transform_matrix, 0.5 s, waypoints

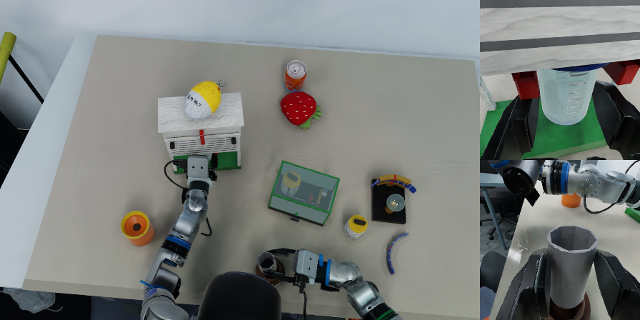R 176 -46 101, 14 97 -22, 99 -12 9, 40. L 460 134 78, 99 -1 -16, -1 -100 0, 44. Camera -34 12 1058, 44 3 -90, 7 -100 1
right matrix: -0.066 0.989 0.135 0.176 0.227 -0.117 0.967 -0.046 0.972 0.094 -0.217 0.101; gripper: 0.040
left matrix: 0.160 -0.005 0.987 0.460 -0.001 -1.000 -0.005 0.134 0.987 0.000 -0.160 0.078; gripper: 0.044

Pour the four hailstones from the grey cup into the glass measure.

right matrix: 0.035 0.989 0.145 0.173 0.341 -0.149 0.928 -0.058 0.939 0.017 -0.342 0.062; gripper: 0.062
left matrix: 0.160 -0.007 0.987 0.463 0.001 -1.000 -0.007 0.135 0.987 0.002 -0.160 0.075; gripper: 0.062
